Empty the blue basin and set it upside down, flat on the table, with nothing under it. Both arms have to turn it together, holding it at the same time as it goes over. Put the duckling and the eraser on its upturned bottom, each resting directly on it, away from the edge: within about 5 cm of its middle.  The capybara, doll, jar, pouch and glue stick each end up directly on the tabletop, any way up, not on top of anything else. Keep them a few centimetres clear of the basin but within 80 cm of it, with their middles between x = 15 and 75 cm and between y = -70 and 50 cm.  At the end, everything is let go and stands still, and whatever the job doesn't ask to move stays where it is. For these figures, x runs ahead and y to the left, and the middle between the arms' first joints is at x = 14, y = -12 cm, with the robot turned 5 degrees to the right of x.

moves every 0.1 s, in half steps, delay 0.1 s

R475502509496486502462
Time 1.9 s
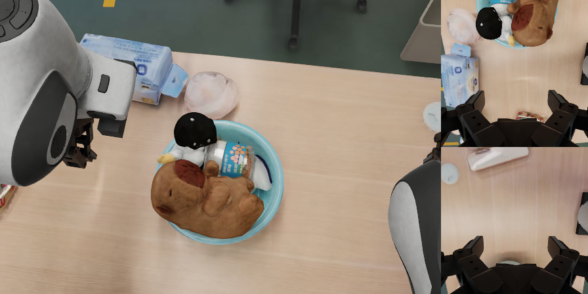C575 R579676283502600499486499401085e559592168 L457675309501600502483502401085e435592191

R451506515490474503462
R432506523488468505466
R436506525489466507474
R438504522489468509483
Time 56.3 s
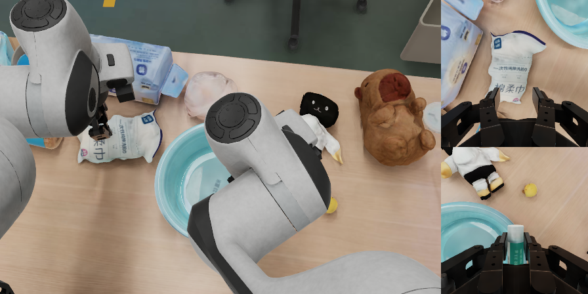C575 R532715291525596492553479417022e554584206 L451717324503600490531490405045e447584235

R565510489502508500490 L553496470492464499500
R565510487502508500490 L553496470492464499500
R565514487500506500490 L551498469492464501500
R567516491500506500490 L551498471490464501500
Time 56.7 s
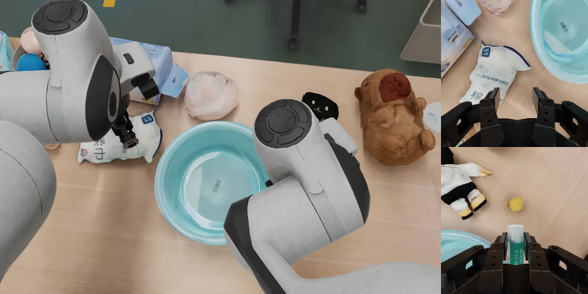C575 R545717288524596490548479415022e555584203 L462716318507599485555484418045e449584232

R565518491502506500490 L551496471490464503500
R565518489502506500490 L549494471490464503500
R565518489500506500490 L549496471490464503500
R565520489500506500490 L551496471490464501500
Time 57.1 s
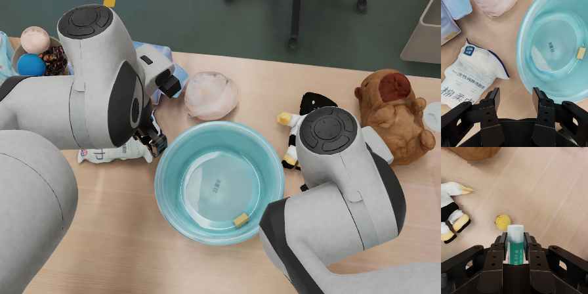C575 R559721286524596489543479412022e556584204 L472716313510598481575480437045e451584230

R565520491502506500490 L551498471488464503500
R563522489502506500490 L551496471488464505500
R565522489500506500490 L551496471488464505500
R566522493500508500490 L549496473488464503500
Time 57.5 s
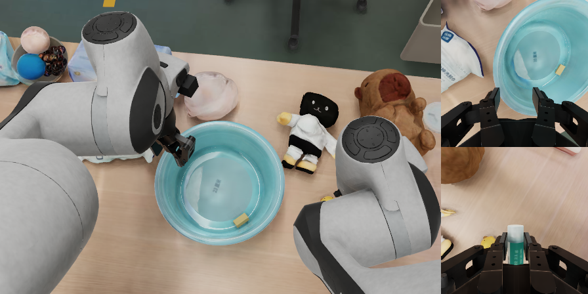C575 R572726284523597488539480410022e558584206 L483715307514596476589477461045e452584229

R566522493500508500490 L549496469488466505500
R563520491500506500490 L551496471486466505500
R559520490500506500490 L553500470486464505500
R559520492 L551504471486466505500
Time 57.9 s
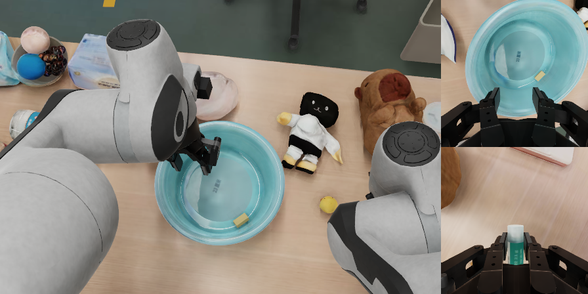C575 R585730282522597486533479408022e562584211 L494715301518594471597478488045e454584228

R554524492502504498490 L543512473487466507500
R550526493500506498490 L542516476487466507500
R536530494500508500490 L534522480487466507500
R530534499500508500490 L530526483485466508500
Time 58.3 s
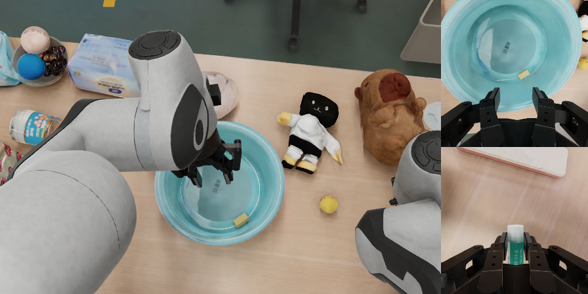C575 R595735280522596485529479407022e567585218 L502718296522592466597483515045e454585232

R516536500 L527530485485466510500
R506538501500504498490 L523534488485468510500
R500532504 L515536488487470507500
R500526504 L509532493488476505500
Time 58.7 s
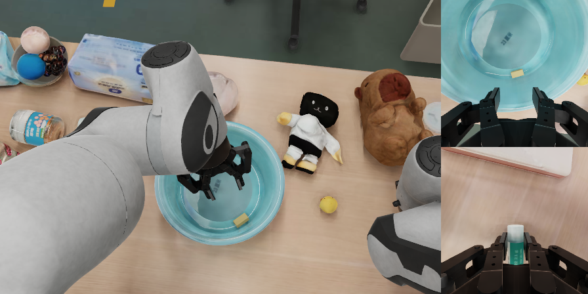C575 R597743280522596484526479406022e573587226 L507725293525589461592492539045e453586240

R502516502502502500490 L502520496492484505500
R502512500 L502516498494488505500
R502510502 L500516498496490504500
R500512502 L502518498496492504500
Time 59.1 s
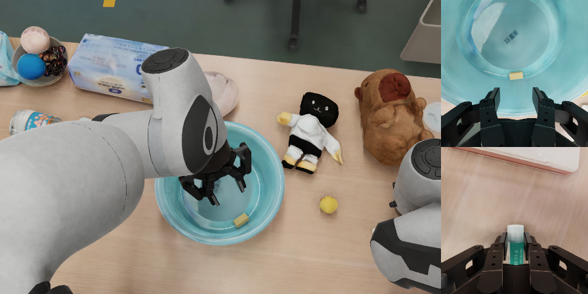C575 R597746280522596485525479406022e576589229 L507728292527588460587496549045e452587246

R500510502 L500514498496494502500
L500512498496494502500
L500512498496492504500
L502516498496492504500
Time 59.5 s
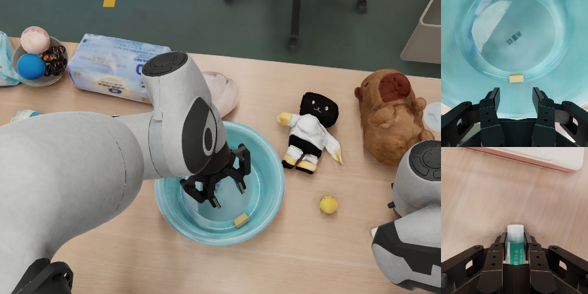C575 R597748280522596485525479406022e577589231 L507731292527587459584499554045e452588249

L500510498
L500504500
hold
hold
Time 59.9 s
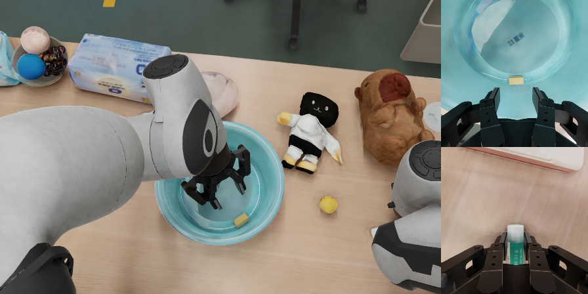C575 R597748280522596485525479405022e577589231 L508732292528587459584500555045e451588251

hold
hold
R500500500500500500517 L503516490500498500500
R500500502500500500517 L510534483
R494472505500500500517 L516544478500496500500
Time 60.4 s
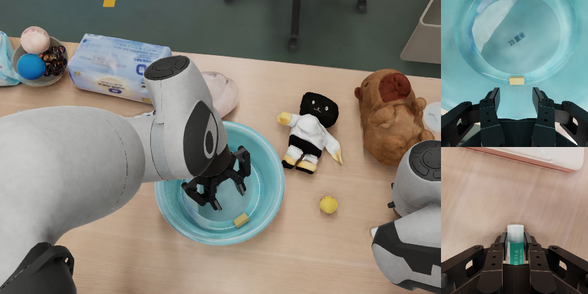C575 R597748280522596485525479405029e576589229 L508735290527587459583500556045e451589254

R487446509500500500509 L518542482
R477426506499492510500 L513532487
R468430503498486520500 L512530485
R466440503499482532500 L511528487
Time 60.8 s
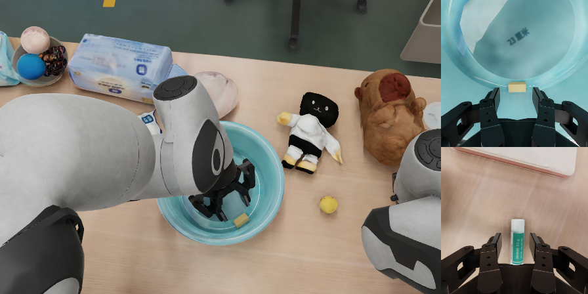C575 R593736283516598486532482407038e569585219 L511743287528587459583501556045e452592261

R466442505499480532500 L511526489
R478464502500488522500 L506516495
R482470502500490516500 L504512498
R482472502500488518500 L504508498
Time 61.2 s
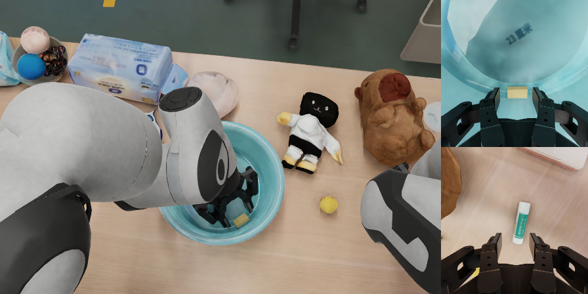C575 R589727284502599487544488411038e563584209 L512747285528587459582501557045e452594265

R478464504502488520500 L506510495
R486470503501492514500 L504510496
R486484499501494512500 L502504500500498500460
R486486501501494510500 L502502502500498500460
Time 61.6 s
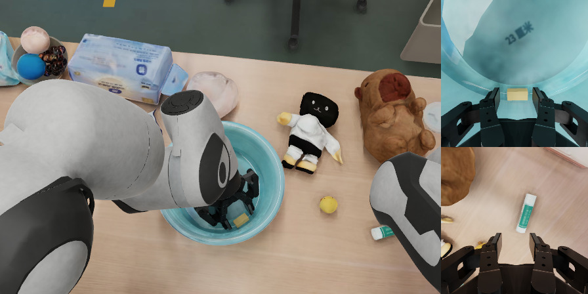C575 R585722285492599488551494414038e562584205 L513748284528587459582501557042e452595266

R490482501503494510500 L502500502500500500460
R490484499501494508500 L502500500500500500467
R490486499501494508500 L500500500500500500473
R490486501501496508500 L500500500500500500473
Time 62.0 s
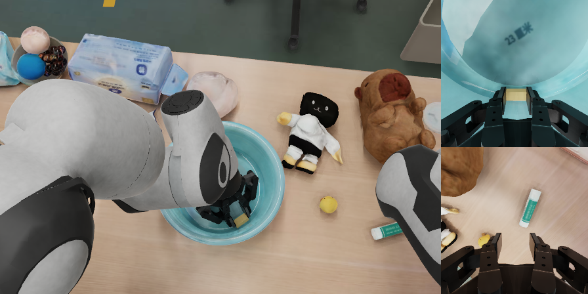C575 R584719285488599489555497416038e562584203 L513748284528587459582501557027e453595267

R492486503501496508500 L500500500500500500473
R494492499
R496498500
hold
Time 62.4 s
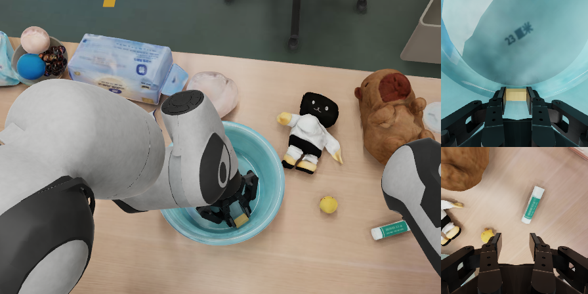C575 R583717285485598489556499417038e562584202 L513748284528587459582501557027e453595267

hold
hold
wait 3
R498500500505492514500 L500474500
R494500501509482525500 L500450500
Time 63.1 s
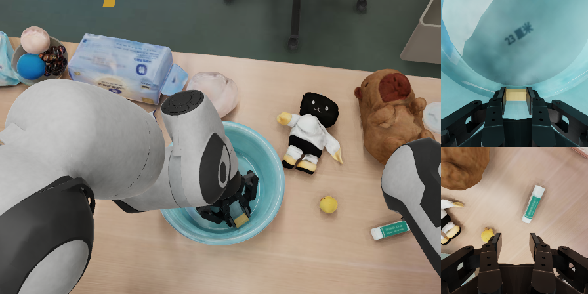C575 R582717285482598490558502419038e563584202 L513747284528587459582501557027e453593263

R498500500509482527500 L500426498504506500490
R498498504506486523500 L500424496506510499490
R494498505506488519500 L498432496506508499490
R496498502508488519500 L496432500504508500490
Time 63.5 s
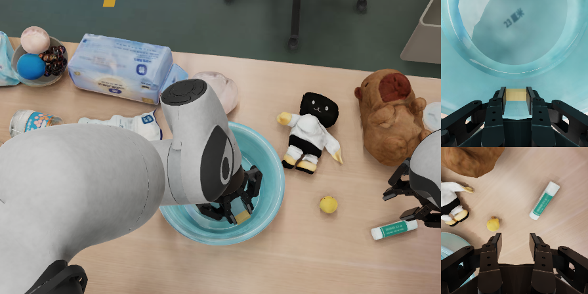C575 R581717285466594492565518426038e566584204 L513732284526588461585499553027e454587246

R496500502510488519500 L492432499504510502490
R496500502510488519500 L492428499506510501490
R500500502505492512500 L494454499504506502490
R498498502508490515500 L476462500504508500490
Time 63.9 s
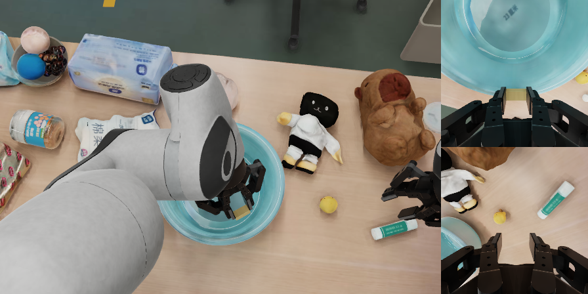C575 R581717285456589494568530433038e568584207 L512719284523590463588497547027e455585228

R494496503512484523500 L456464505506512499490
R498498502510490519500 L460466506506510501490
R502502504510490519500 L456482501504508504490
R492498503514486523500 L444502504504510502490
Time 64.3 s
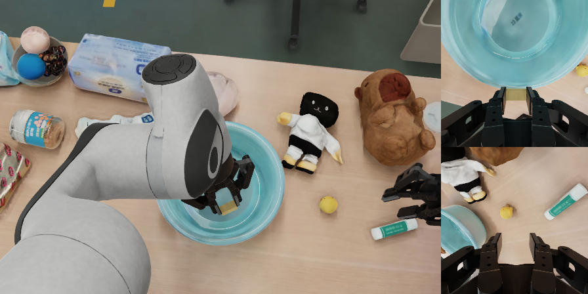C575 R580717286445583496569544442038e571584211 L505713285520591464591496540027e455585218

R496498502519486530500 L421502512506512501490
R500500502521486528500 L423498510506512501490
R496498504521486528500 L430500505504510504490
R496498504521486526500 L427504510504510504490
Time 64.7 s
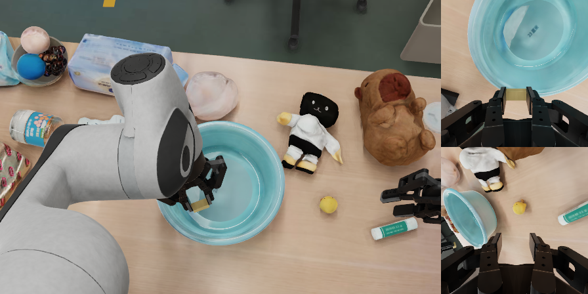C575 R578716286429570501563565458038e575586218 L491714287517593467594495533027e455586214

R498498504523486528500 L424504508504512504490
R498498502523488528500 L428504507504512502490
R498498502523490528500 L428506507504510502490
R498498502523490526500 L427510510506510501490
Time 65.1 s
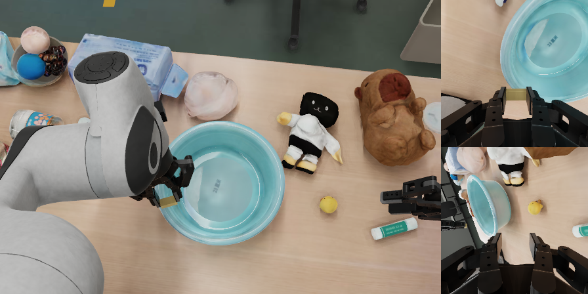C575 R578716286416554504552582475038e581589227 L476715289514594469597494525027e454586212

R498498502525492526500 L427514510506512503490
R498498502527492525500 L428518507504512504490
R492500505520496520500 L430520507504510504490
R485500508511498513500 L431524509504510502490
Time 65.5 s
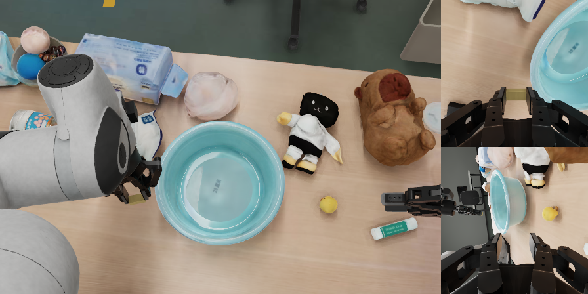C575 R577716286408538508537593493038e585592234 L462718291510595471598495517027e454585214

R459500514507498505500 L431528509504512502490
R441500516 L433528509504512504490
R431506517 L433530509504510504490
R434506519 L432530507504510504490
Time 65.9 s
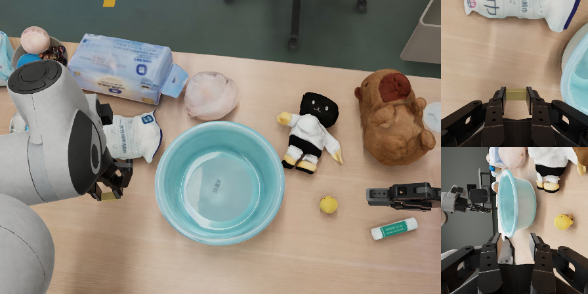C575 R566716290407535507535594496038e584593236 L449723292506596474599496509027e452585220

R440502518 L433530509504512502490
R441504516 L433530509504512504490
R445506514 L437530509504510504490
R449508513 L438530506502510504490
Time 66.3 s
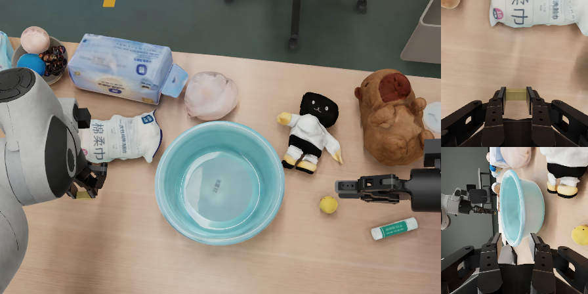C575 R554717293407535508535594496038e580592236 L435729294503597477600497501027e449584227

R455512513 L446532506502508502490
R459516512500500502500 L450532507502508502490
R465524510 L460536506504510502490
R473530507 L466538505504512504490
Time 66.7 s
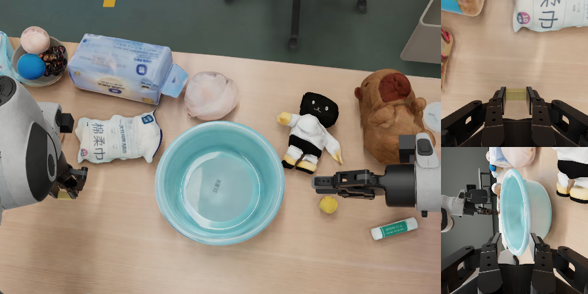C575 R545720295406534507533594496038e578593239 L426736295501598478600498495027e443584236

R483530506 L482540504502510504490
R488524503 L492536501502506502490
R494516503 L498524502
R494514503 L496518502502502502490
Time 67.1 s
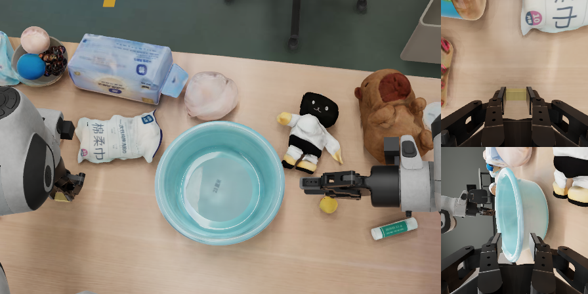C575 R542725296406534508534594496038e578596244 L424743296499598480599499490027e438586244

R494512503 L496516500
R494514503 L498520500500502502490
R498510500 L498516500
R500504502 L498512502
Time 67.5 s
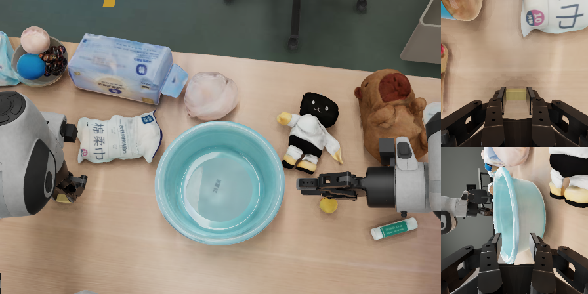C575 R541727296406534508534594496038e579597246 L424746295498598480599500489027e435587248

L498512502
L498516500
L498512500
L498504500
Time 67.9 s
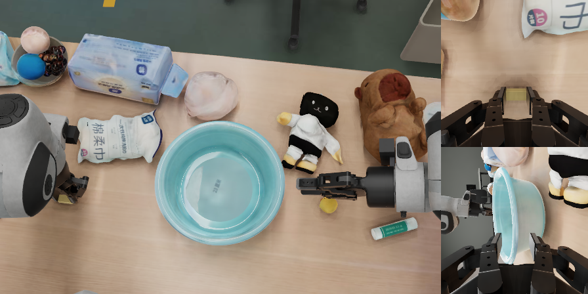C575 R541727296406534508534594496038e579597246 L424749295498598480599500489027e434588251

hold
hold
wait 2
L498500500500502500515
L500500500500502500515
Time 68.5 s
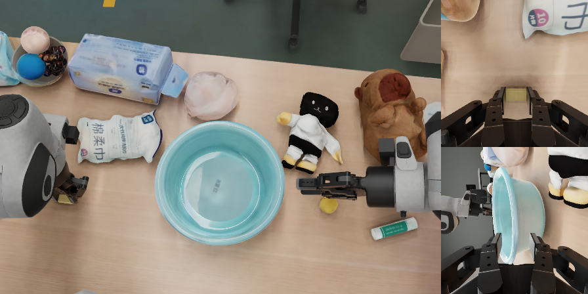C575 R541727296406534508534594496038e579597246 L423748295497598480599500488027e434587250

L501474506500500500515
L503446512500500500509
L507426511501500488500
L513430505500498476500
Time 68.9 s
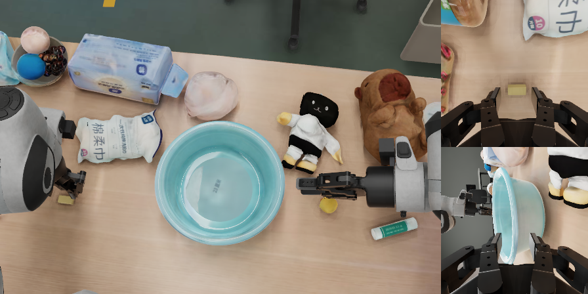C575 R541727296406534508534594496038e579597246 L423739297499598480599499488042e438586243

L516442502500496464500
L515446505500496462500
L529454507500496460493
L535462506502496460493
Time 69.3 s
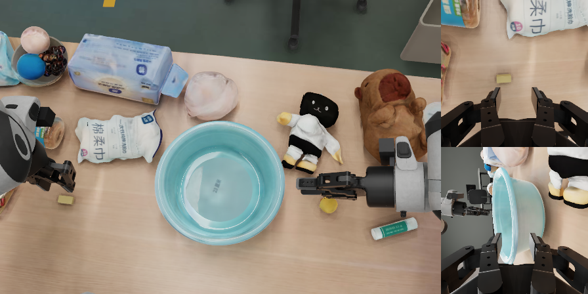C575 R541727296406534508534594496038e579597246 L427728297525595480596473492040e443584234

L549470511502496460495
L556474512502496462500
L564480514502496462500
L566486515502496464500
